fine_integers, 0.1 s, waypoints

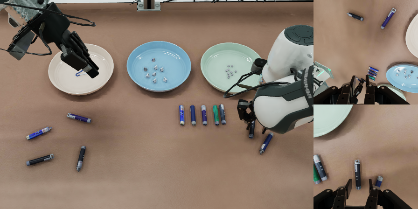R 462 -289 31, 1 0 -100, -32 -95 0, 39. L 520 138 212, -29 -57 -77, 90 11 -42, 24. Camera -8 -2 854, 55 -1 -83, -1 -100 1
46233,-28863,3145,-30972,5137,-92,3911,51962,13770,21200,17457,22300,-10067,2450

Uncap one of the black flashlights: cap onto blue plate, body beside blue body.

47032,-28549,1512,-30963,5142,0,3892,51923,13618,21206,17457,22300,-10069,2496
